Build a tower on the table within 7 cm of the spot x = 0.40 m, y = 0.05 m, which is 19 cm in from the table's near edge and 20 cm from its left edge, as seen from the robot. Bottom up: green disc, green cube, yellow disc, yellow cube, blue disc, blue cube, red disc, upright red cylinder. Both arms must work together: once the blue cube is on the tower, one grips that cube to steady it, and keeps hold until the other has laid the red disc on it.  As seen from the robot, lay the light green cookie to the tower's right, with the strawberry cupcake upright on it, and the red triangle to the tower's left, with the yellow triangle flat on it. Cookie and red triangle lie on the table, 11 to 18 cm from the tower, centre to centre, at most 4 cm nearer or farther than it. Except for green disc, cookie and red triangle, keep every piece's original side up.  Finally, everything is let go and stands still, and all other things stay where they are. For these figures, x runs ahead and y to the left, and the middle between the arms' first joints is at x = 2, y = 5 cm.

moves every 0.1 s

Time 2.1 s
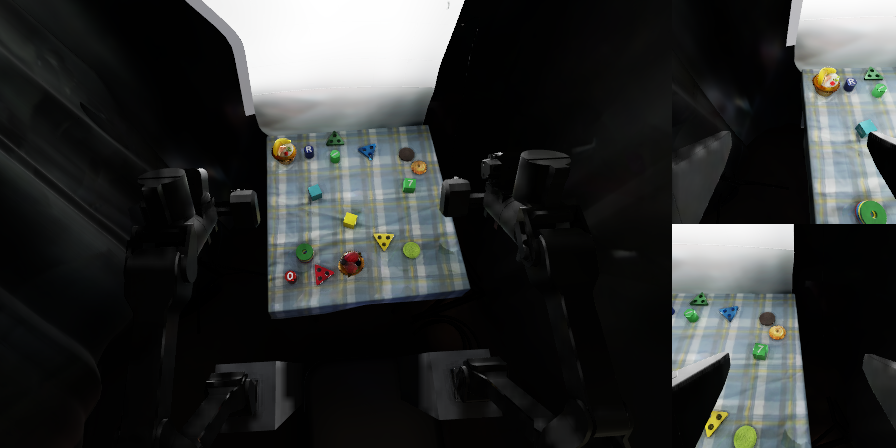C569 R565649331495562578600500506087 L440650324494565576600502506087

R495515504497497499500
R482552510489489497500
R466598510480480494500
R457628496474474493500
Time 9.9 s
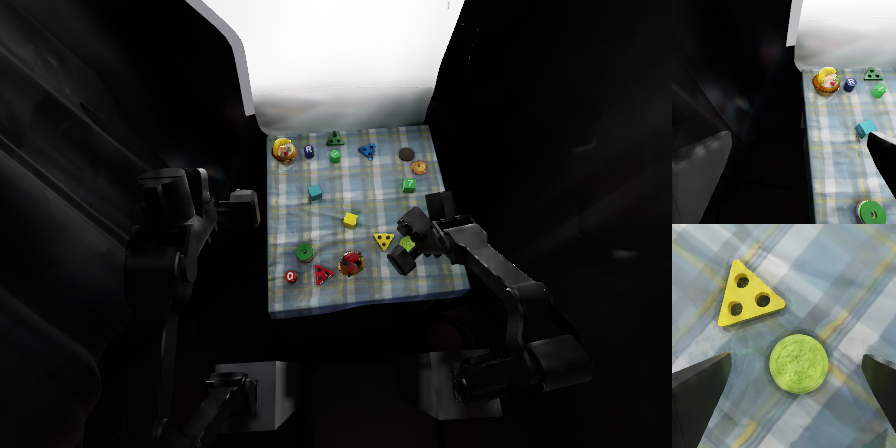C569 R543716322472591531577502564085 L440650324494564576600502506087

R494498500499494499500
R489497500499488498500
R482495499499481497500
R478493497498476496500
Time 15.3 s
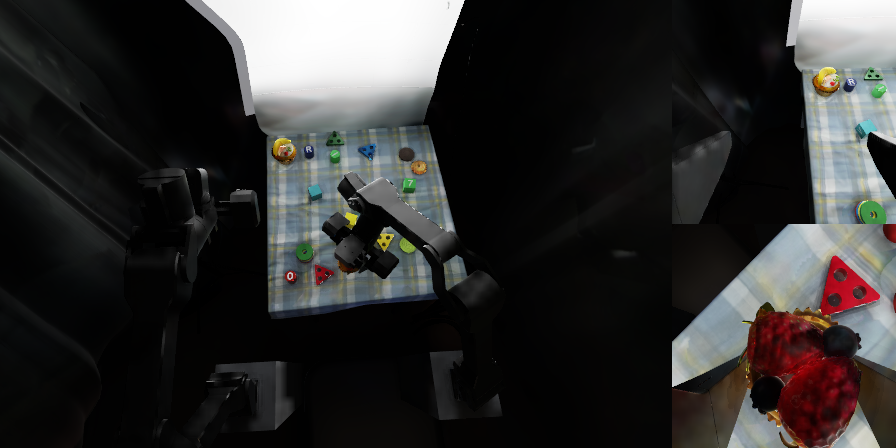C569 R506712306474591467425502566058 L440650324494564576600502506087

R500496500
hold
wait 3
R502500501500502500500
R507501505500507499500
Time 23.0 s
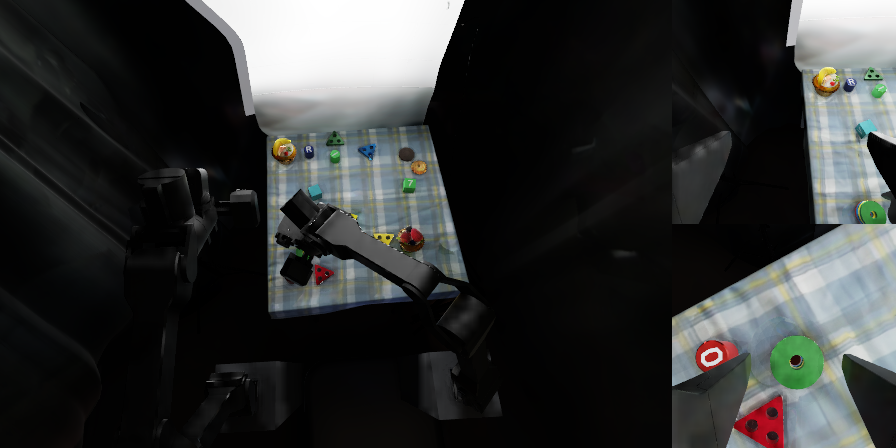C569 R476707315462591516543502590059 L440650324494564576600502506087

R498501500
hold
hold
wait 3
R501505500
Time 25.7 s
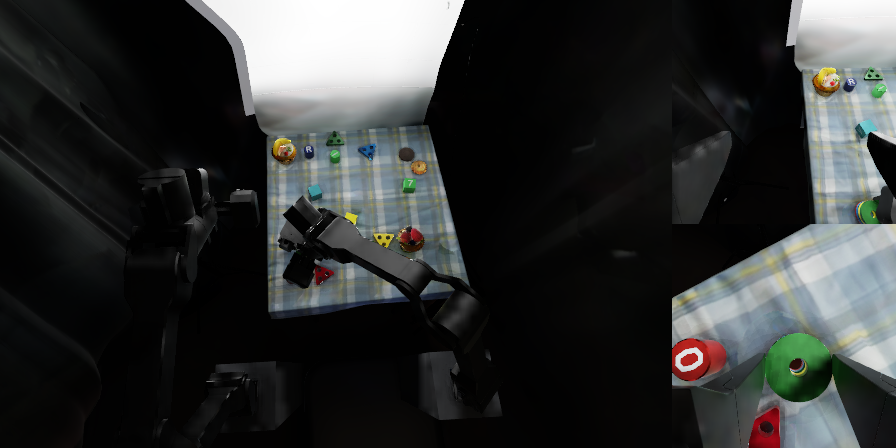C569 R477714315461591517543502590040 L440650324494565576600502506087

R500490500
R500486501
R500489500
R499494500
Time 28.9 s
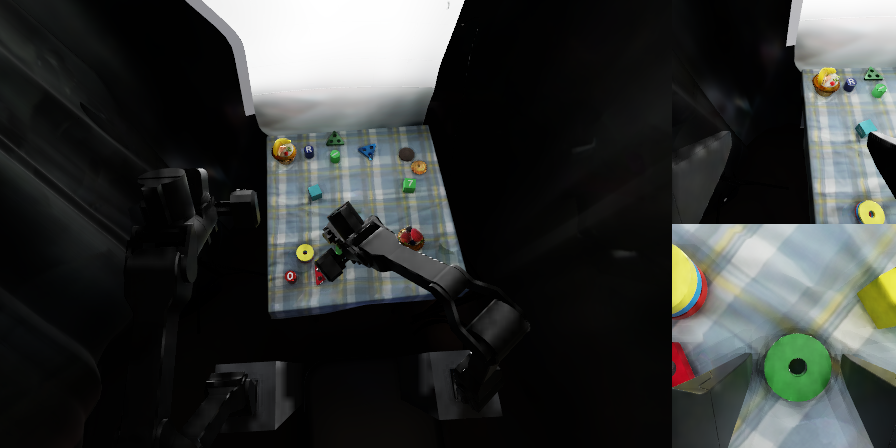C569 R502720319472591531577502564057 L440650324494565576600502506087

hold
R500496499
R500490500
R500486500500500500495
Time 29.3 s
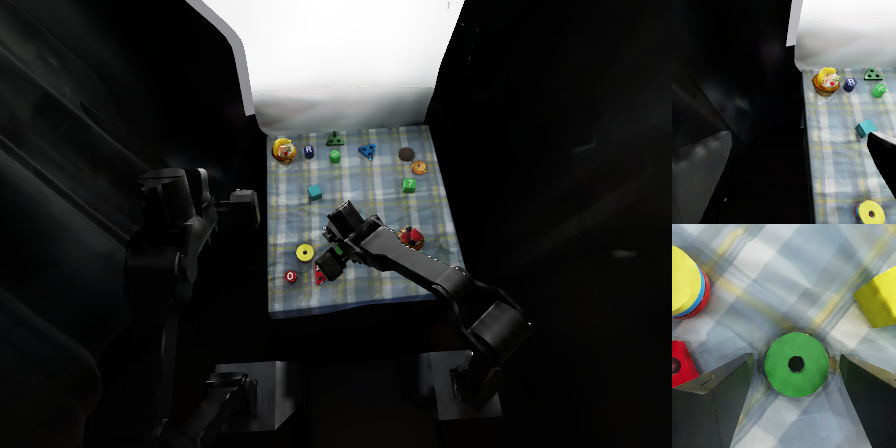C569 R502717319472591531577502564054 L440650324494565576600502506087

R501485501500500500495
R500485500
R500485500
R500489500
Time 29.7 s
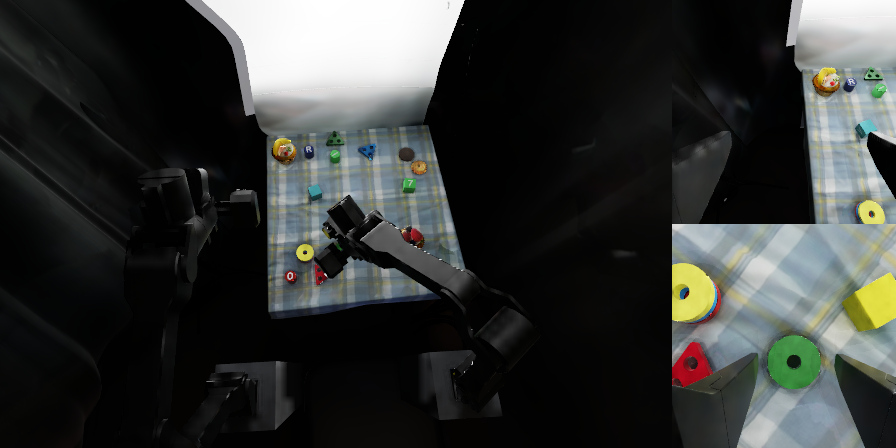C569 R502712319472591531577502564050 L440650324494565576600502506087

R500495500
hold
hold
hold
R507498512500505500500
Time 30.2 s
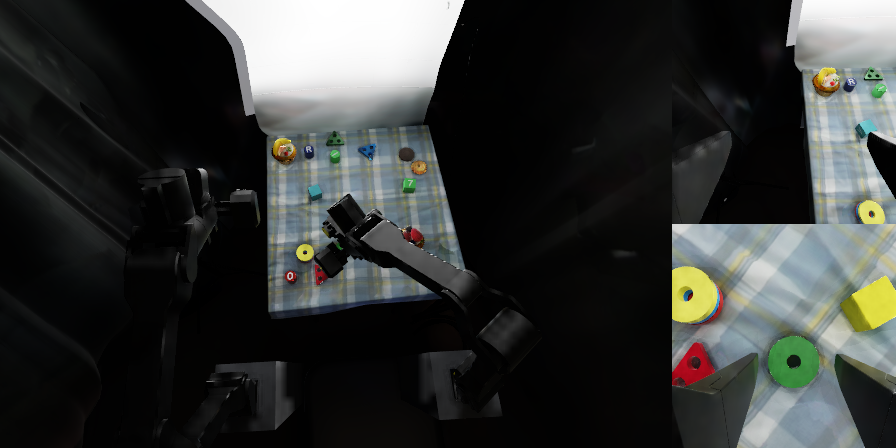C569 R502711320472591531577502564050 L440650324494565576600502506087

R528496541500519500500
R557493573500535501500
R585493589500545501500
R601494584500547501500
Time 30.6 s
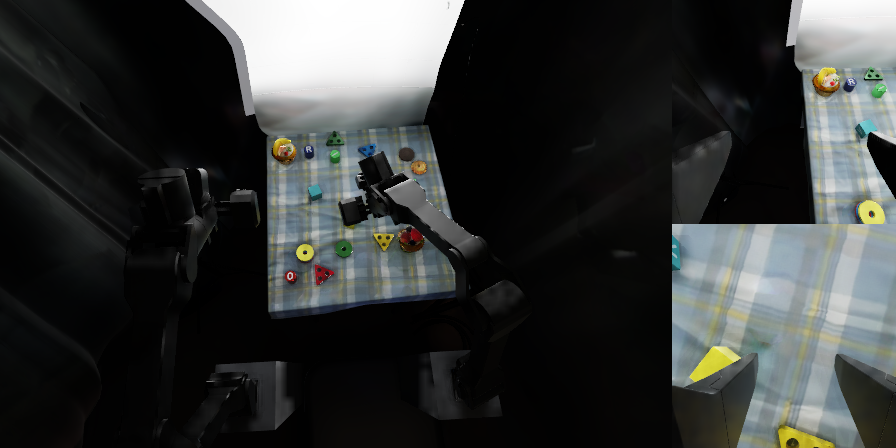C569 R526709349490591541598502520050 L440650324494565576600502506087

R598496565500542500500
R568499537500527500500
R528499514501511500500
R504502502
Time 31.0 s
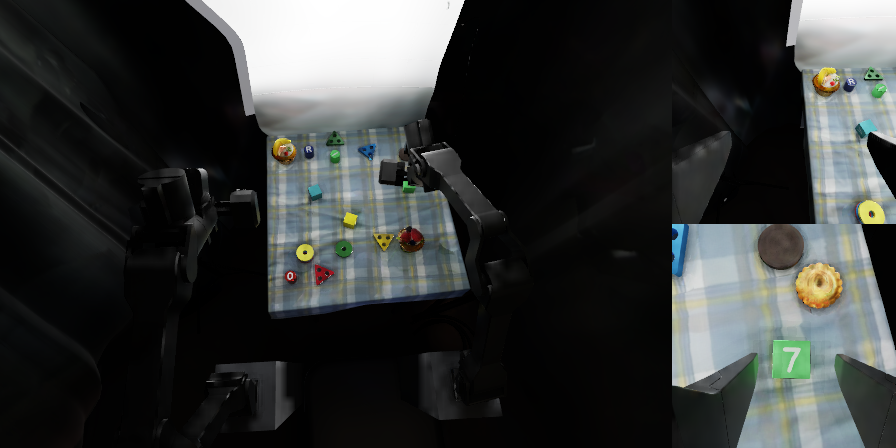C569 R548708364504591542599501487050 L440650324494565576600502506087

hold
hold
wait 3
R501506501
R501511502
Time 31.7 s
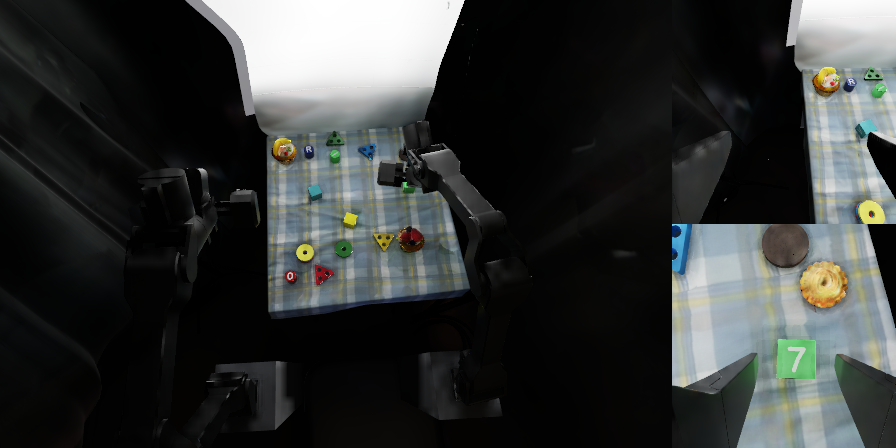C569 R547710364504590542599502488050 L440650324494565576600502506087

R501515501
R500515501
R500515500
R500514500
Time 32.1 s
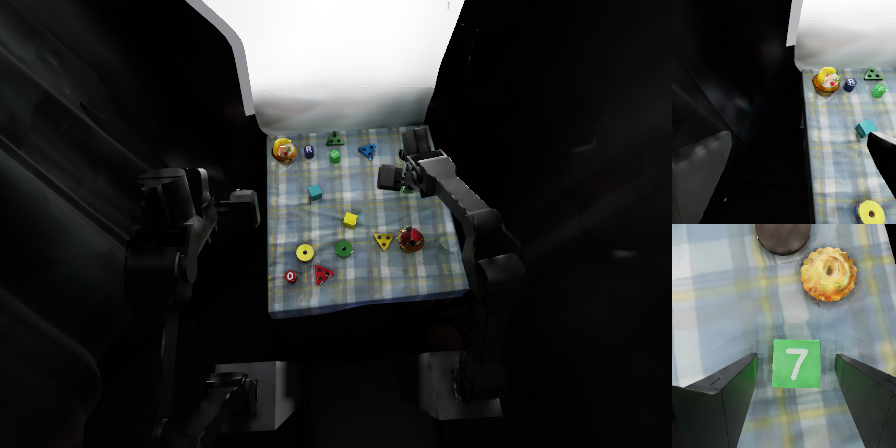C569 R548716364504591542599502487050 L440650324494565576600502506087

R500510500499500500495
R500507500499500500495
R500504500500500500490
R500502500501500500495
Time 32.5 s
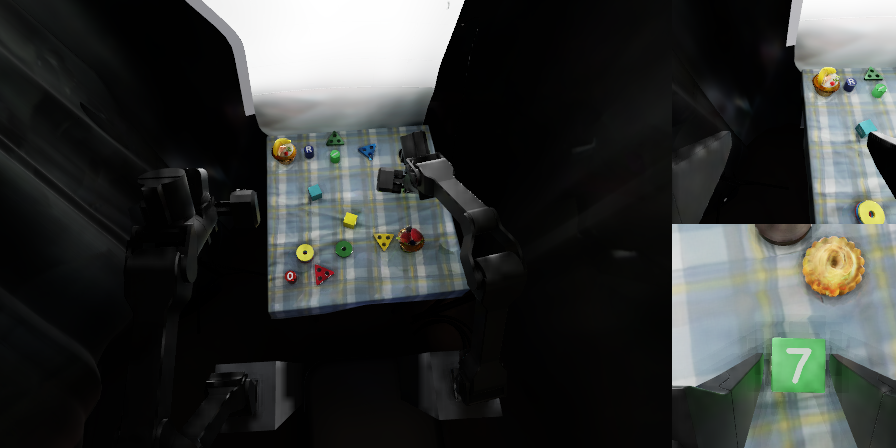C569 R548718364504591542599502487038 L440650324494565576600502506087

R500501500500500500490
R500500500500500500490
R500499500500500500495
R501501500500500500490
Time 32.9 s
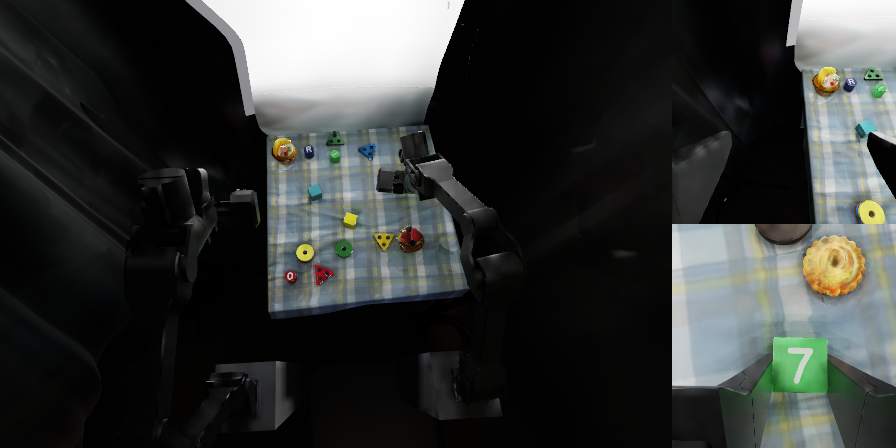C569 R548718364504591542599502487028 L440650324494565576600502506087

R500500500500500500495
R500500500500500500495
R501497500500500500490
R500494500500500500495
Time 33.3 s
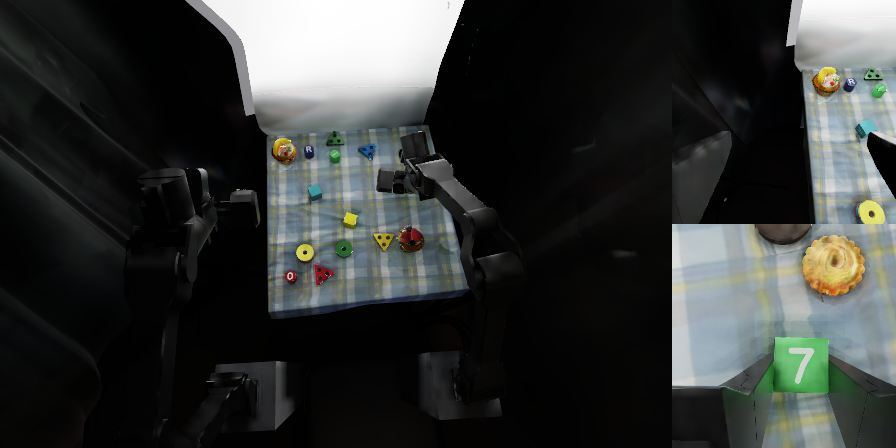C569 R548718364504591542599502487027 L440650324494565576600502506087

R500490500500500500495
R499486500500500500495
R500484500500500500505
R500484500
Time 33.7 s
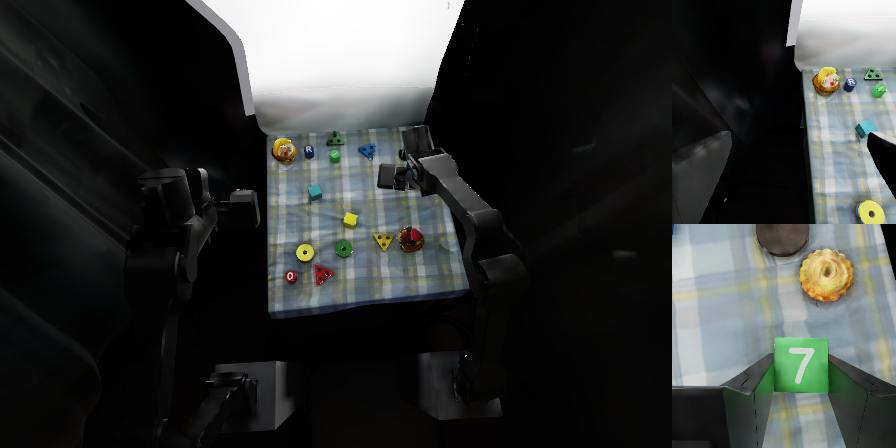C569 R548713364504591542599501487027 L440650324494565576600502506087

R499484500
R500487501
R500492501
R499497501
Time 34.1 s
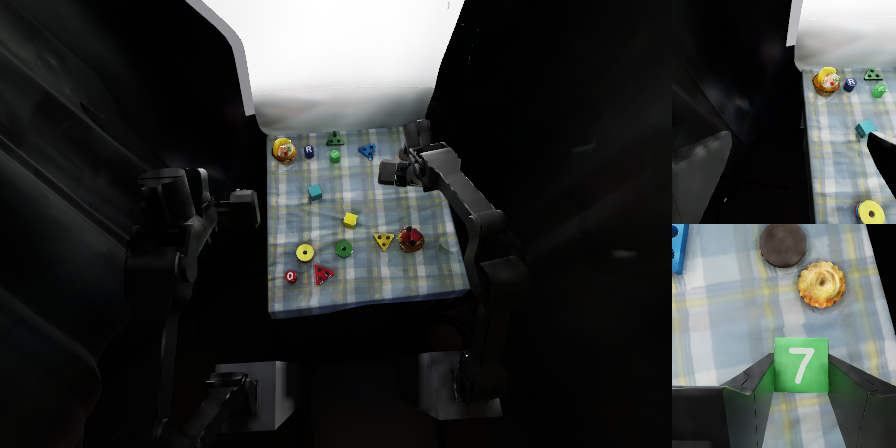C569 R548709364504591542599501487027 L440650324494565576600502506087

hold
hold
R486500493500494500500
R452498475500481500500
R414499448500465500500
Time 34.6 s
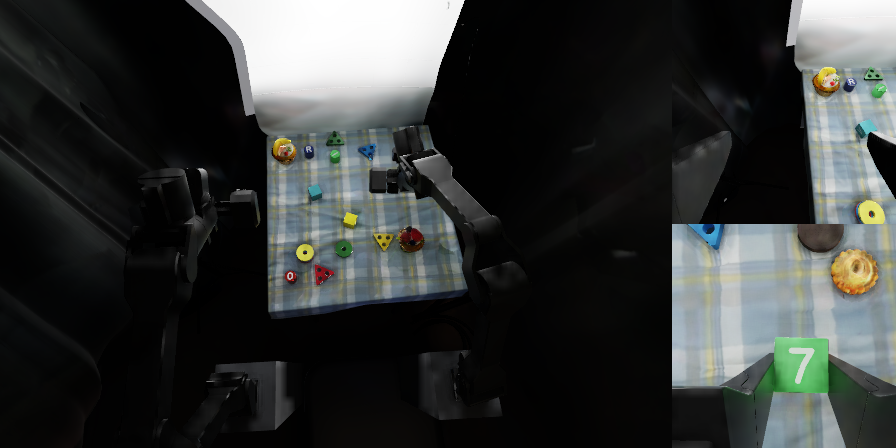C569 R536708357497591542600501504027 L440650324494565576600502506087

R397500423500455500500
R405501410500452499500
R428503413500458499500
R459503441501473500500
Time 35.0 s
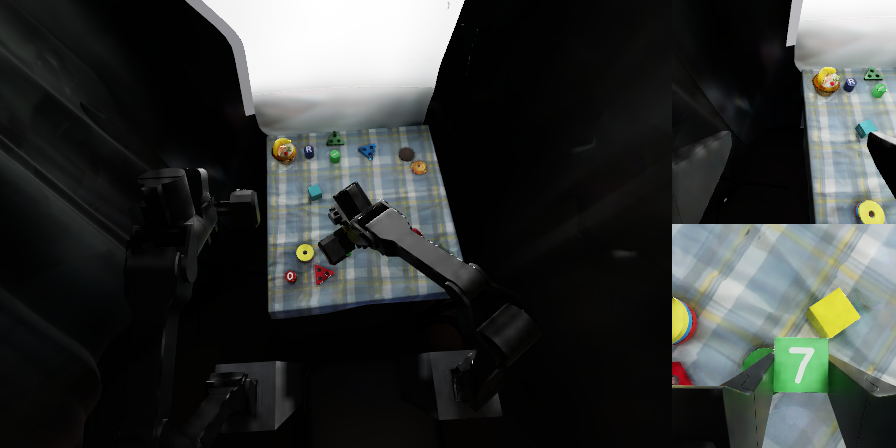C569 R504708323474591532580502560027 L440650324494565576600502506087

R485502475500489500500
R498500496
hold
hold
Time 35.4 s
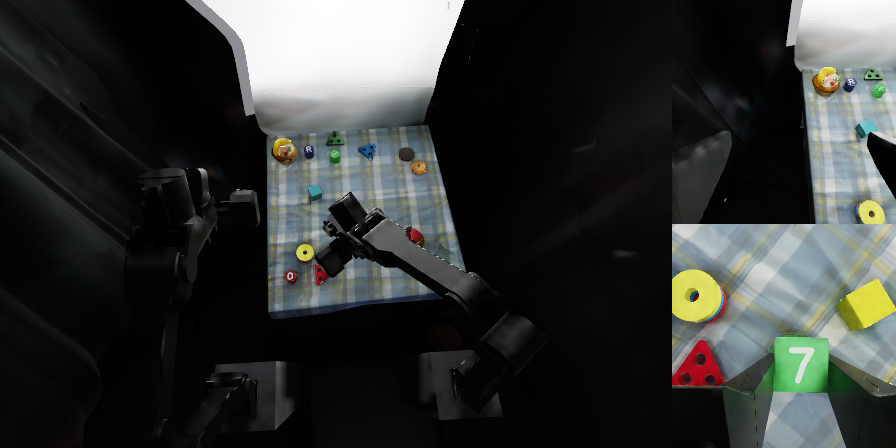C569 R502709319472591531577502564027 L440650324494565576600502506087

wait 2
R500506500
R499512499
R499515500
R500512500
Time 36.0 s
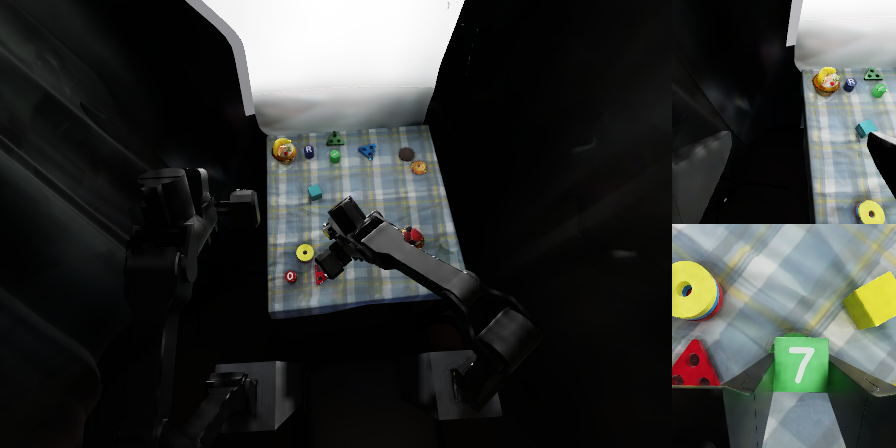C569 R502713319472591531576502564027 L440650324494565576600502506087

R500509500
R500507500
R500507501
R500507501
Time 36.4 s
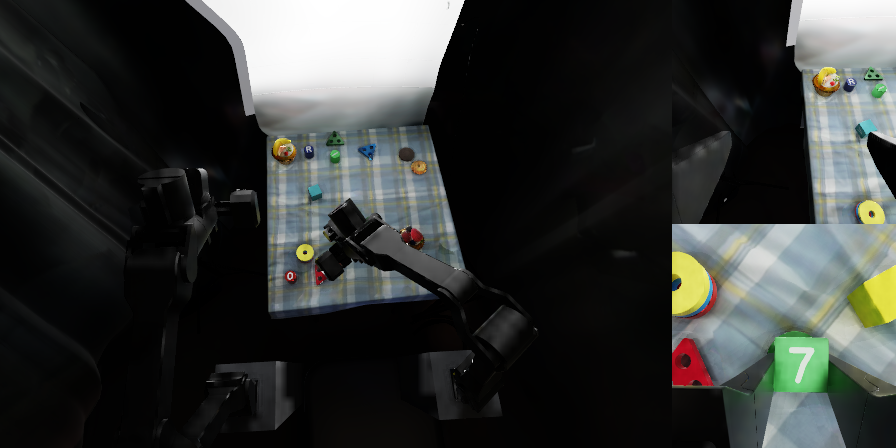C569 R502715319472591531576502564027 L440650324494565576600502506087

R500504500
R500503500
R500502500500500500515
R500501500500500500515
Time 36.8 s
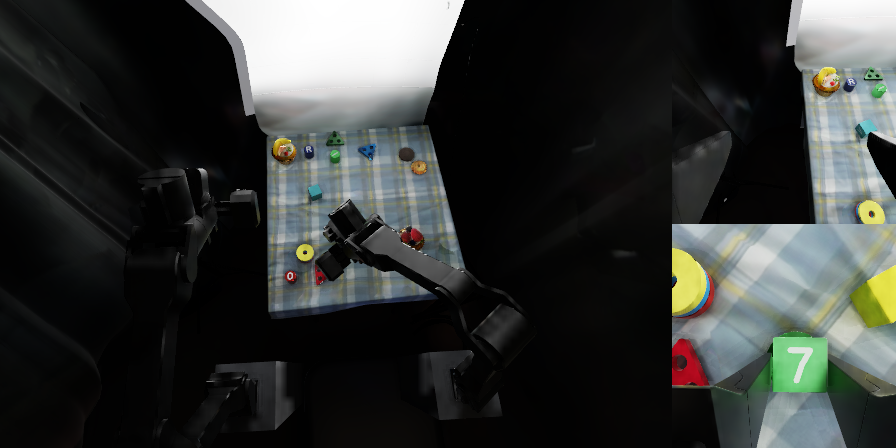C569 R502716319472591531576502564038 L440650324494565576600502506087

R500500500500500500510
hold
R500494500
R500488500
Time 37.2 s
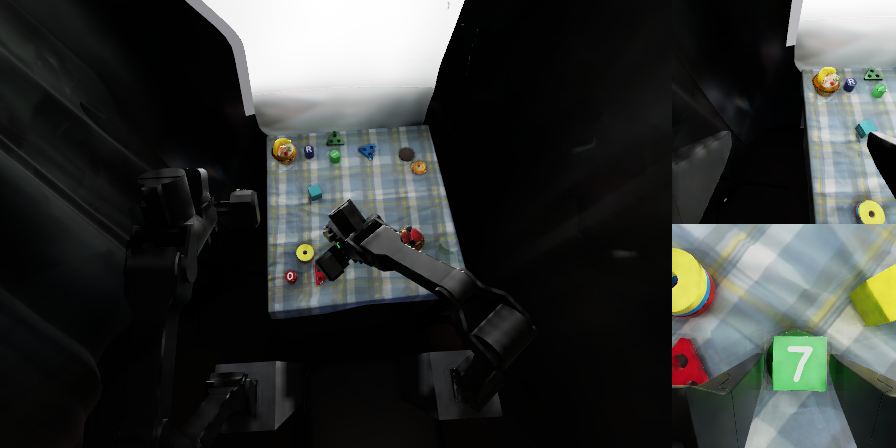C569 R502715319472591531576502564042 L440650324494565576600502506087

R500484500
R500484500
R500488500
R500489500500500500505
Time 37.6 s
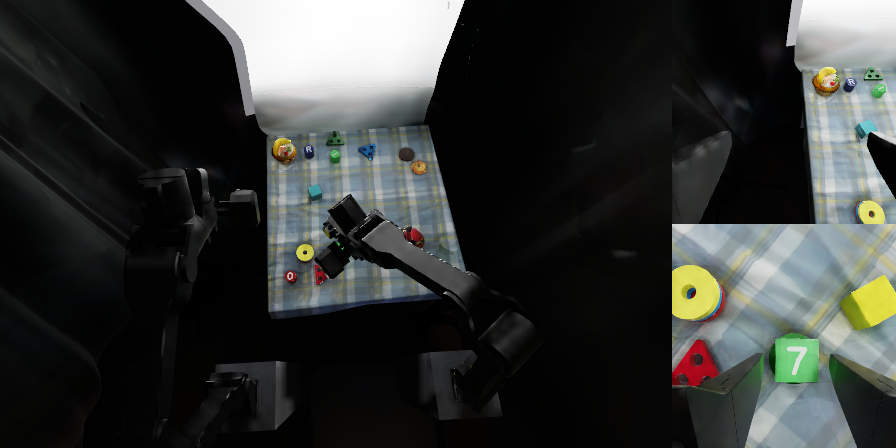C569 R502710319472591531576502564043 L440650324494564576600502506087

R500488500500500500505
R501491500
R500496500
hold
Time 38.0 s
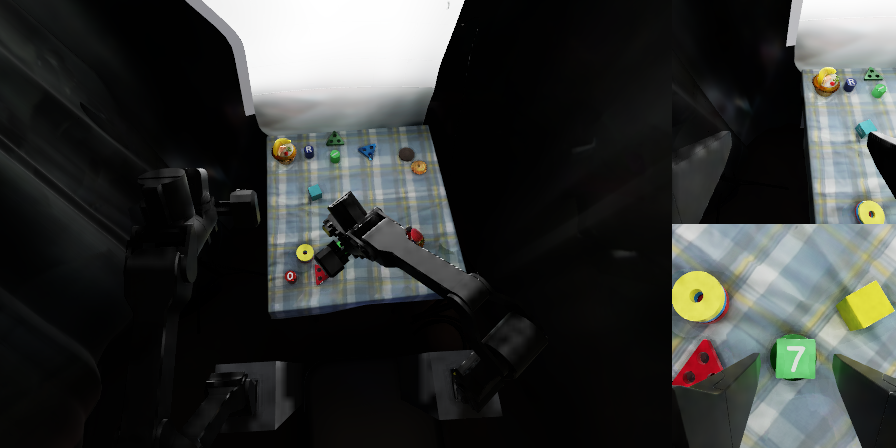C569 R502707319472591531576502564047 L440650324494564576600502506087

hold
R506498509500505500500
R523494529500516500500
R548488553500529501500
R574484568499540501500
